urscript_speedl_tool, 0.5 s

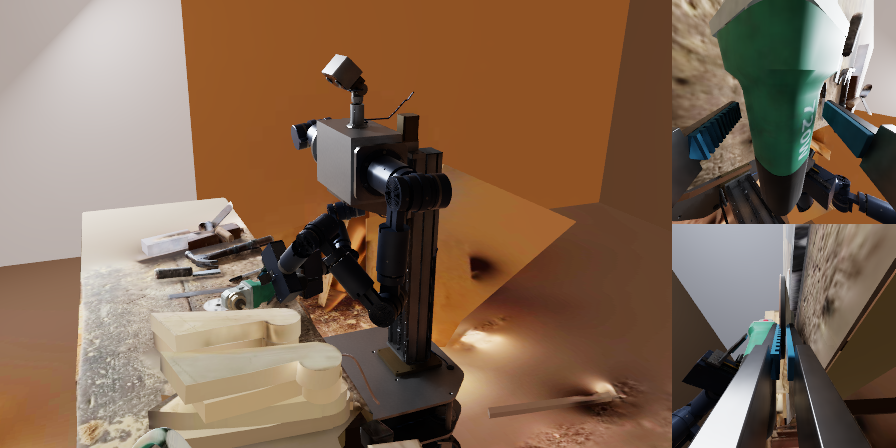R -179 861 1793, -75 5 -66, 4 100 3, 5. L -208 811 1658, -44 71 54, -38 -70 61, 79. Base. Camera 886, 0 34 94, 100 0 0

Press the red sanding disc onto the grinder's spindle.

speedl(in_tool([0.030, -0.040, -0.011, 0.08, 0.01, 0.00]), a=5) # right
rq_move(255) # right
speedl(in_tool([0.000, 0.000, 0.000, 0.00, 0.00, 0.00]), a=5) # left
rq_move(149) # left
set_base([0.000, 0.000, 0.000])
